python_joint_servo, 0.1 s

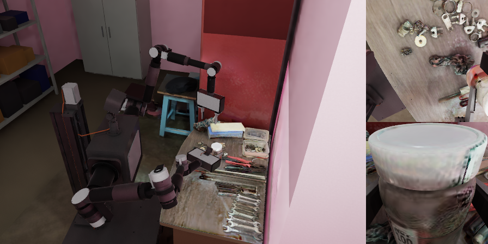R joints 24 81 -20 -105 8 30 110, 576 89 101, 51 83 -21, 85 -52 0, 59. L joints -74 83 70 -82 12 -85 103, 530 242 203, 0 1 -100, 85 -52 0, 77. Torso joints 227. Base. Camera 530 -1170 1146, -9 82 -56, 99 10 0
right.servo_j([0.418, 1.410, -0.357, -1.839, 0.142, 0.518, 1.928])
right.gripper.move(0.059)
left.servo_j([-1.292, 1.444, 1.217, -1.435, 0.217, -1.488, 1.791])
left.gripper.move(0.077)
torso.move(0.227)
base.move(0.000, 0.000, 0.000)

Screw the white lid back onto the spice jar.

right.servo_j([0.415, 1.425, -0.359, -1.796, 0.157, 0.525, 1.918])
right.gripper.move(0.017)
left.gripper.move(0.076)
